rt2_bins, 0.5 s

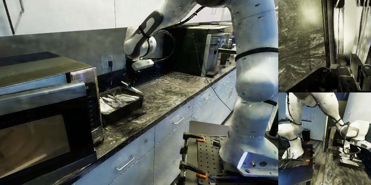R 561 -310 125, 11 -7 -99, 52 85 0, 13. Camera 233 617 509, 26 -88 -40, -96 -28 -1

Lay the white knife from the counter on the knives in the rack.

0 140 135 107 136 143 133 255
